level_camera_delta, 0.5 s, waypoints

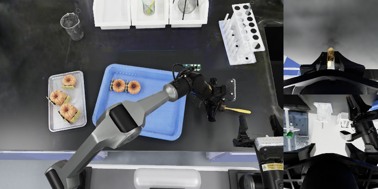R 300 671 174, 0 15 99, -100 8 -1, 72. L 243 820 268, 59 80 -12, 14 4 99, 12. Camera 856, -6 93 36, 100 7 0

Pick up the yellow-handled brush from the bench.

R495501502465498501465 L468436532523496494488
